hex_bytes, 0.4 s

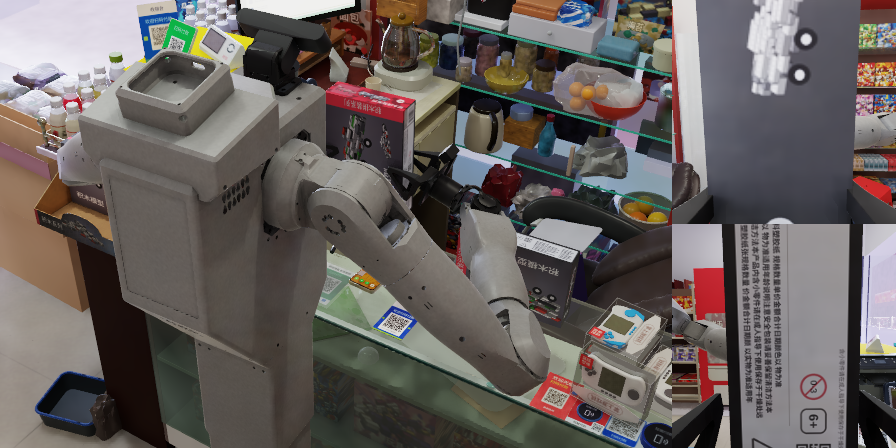R 144 1066 1742, -82 -32 48, 50 1 86, 81. L 12 1067 1821, 82 -31 -48, -50 0 -87, 54. Base. Head 0 55. Camera 1466, 0 58 82, 100 0 0

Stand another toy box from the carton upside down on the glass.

80C8158587F78077FDB608048008027FD805805DB6800800800800800
